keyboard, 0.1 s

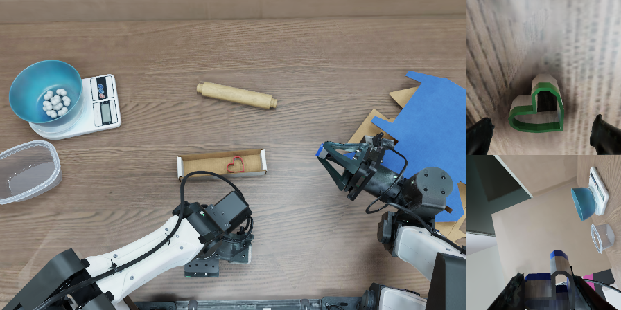R 168 695 269, -85 -2 53, -21 93 -29, 28. L -72 871 106, -4 100 -3, -2 -3 -100, 62. Camera 900, -1 93 36, 100 1 0

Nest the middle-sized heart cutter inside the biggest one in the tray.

R> x5 L> d2 f2 w2 i1 l1
